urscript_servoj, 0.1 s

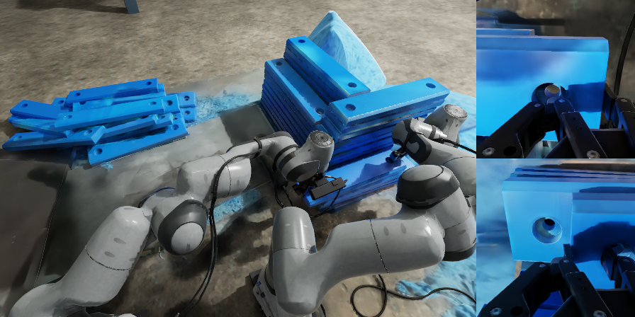R joints 68 -55 -123 -86 -45 125 -50, 288 -957 113, 18 -9 -98, -6 99 -10, 34. L joints -53 62 -35 -55 32 115 -85, 258 -498 96, 0 -11 -99, -7 99 -11, 35. Camera -129 -79 944, 59 -19 -78, -30 -95 0
servoj([1.1877, -0.9612, -2.1462, -1.5082, -0.7804, 2.1841, -0.8695]) # right
rq_move(157) # right
servoj([-0.9242, 1.0794, -0.6126, -0.9649, 0.5512, 2.0117, -1.4884]) # left
rq_move(153) # left

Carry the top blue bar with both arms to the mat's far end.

rq_move(255) # right
servoj([-0.9254, 1.0809, -0.6144, -0.9585, 0.5507, 2.0163, -1.4873]) # left
rq_move(255) # left
